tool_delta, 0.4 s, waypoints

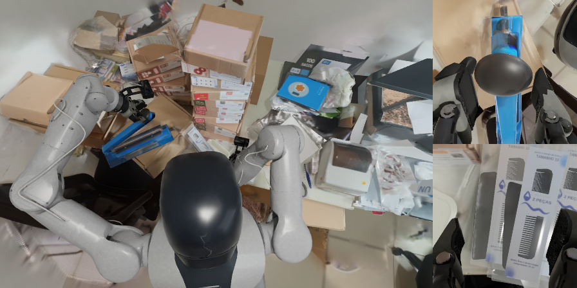R 114 1171 370, 17 81 56, 97 -4 -24, 83. L -301 857 449, 36 91 18, 44 0 -90, 48. Camera 1273, -1 94 35, 100 1 0

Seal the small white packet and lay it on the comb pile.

R506442482537522473502 L500500500500500500483
